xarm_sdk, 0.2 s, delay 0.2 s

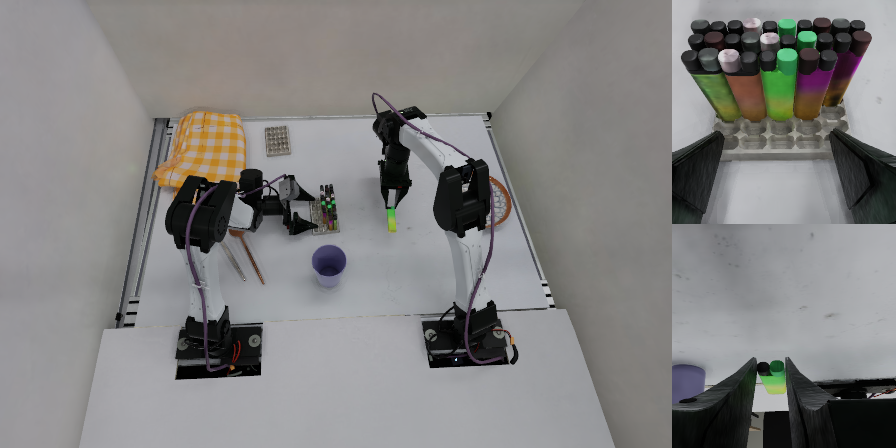R 354 -148 75, -18 2 -98, -8 -100 0, 22. L 360 74 27, 9 -98 -16, -100 -9 0, 90. Camera -153 38 917, 47 -3 -88, -4 -100 2
right.set_servo_cartesian([353.7, -147.9, 74.9, -179.9, 10.4, -4.5])
right.set_gripper_position(192)
left.set_servo_cartesian([359.8, 74.0, 27.0, -179.2, -80.6, -85.5])
left.set_gripper_position(798)

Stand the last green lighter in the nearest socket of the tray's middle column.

right.set_servo_cartesian([354.1, -147.7, 72.8, -180.0, 10.4, -4.4])
right.set_gripper_position(63)
left.set_servo_cartesian([359.6, 75.7, 17.3, -186.2, -78.9, -77.2])
left.set_gripper_position(794)
